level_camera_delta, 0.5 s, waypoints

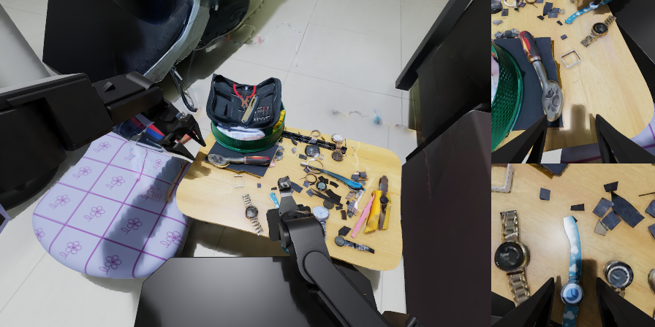R 96 576 176, -6 88 48, 99 -2 16, 43. L -140 521 350, 62 72 -31, -45 0 -89, 51. Base. Camera 612, 0 86 51, 100 0 0

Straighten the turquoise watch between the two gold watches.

R499503500500499502499 L499501499499500500501 B500500500
